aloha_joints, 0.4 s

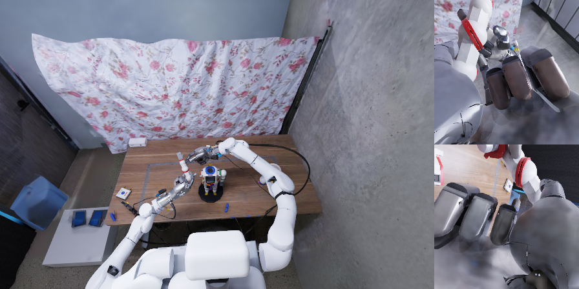R joints 13 -32 -60 -90 52 -45 34, 533 142 360, -59 76 -28, -63 -21 75, 42, tips -48 -129 238, -48 -182 242, -20 -140 138, -1 -142 133, 16 -149 128. L joints 81 56 -1 -123 126 19 37, 482 152 323, 99 -4 14, -11 -79 60, 27, tips -84 144 212, -85 186 218, -43 152 124, -25 150 119, -8 162 111. Camera -118 13 1284, 65 -4 -76, -6 -100 1
[1.420, 0.984, -0.010, -2.150, 2.196, 0.326, 0.648, 0.29, -0.084, 0.144, 0.212, -0.085, 0.186, 0.218, -0.043, 0.152, 0.124, -0.025, 0.150, 0.119, -0.008, 0.162, 0.111, 0.229, -0.551, -1.044, -1.567, 0.916, -0.790, 0.599, 0.45, -0.048, -0.129, 0.238, -0.048, -0.182, 0.242, -0.020, -0.140, 0.138, -0.001, -0.142, 0.133, 0.016, -0.149, 0.128]

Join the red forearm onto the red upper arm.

[1.420, 0.984, -0.010, -2.150, 2.196, 0.326, 0.648, 0.00, -0.084, 0.143, 0.212, -0.085, 0.186, 0.218, -0.043, 0.152, 0.124, -0.025, 0.150, 0.119, -0.008, 0.162, 0.111, 0.210, -0.531, -1.037, -1.601, 0.933, -0.815, 0.548, 0.48, -0.048, -0.130, 0.238, -0.048, -0.181, 0.242, -0.020, -0.140, 0.138, -0.001, -0.142, 0.133, 0.016, -0.149, 0.128]
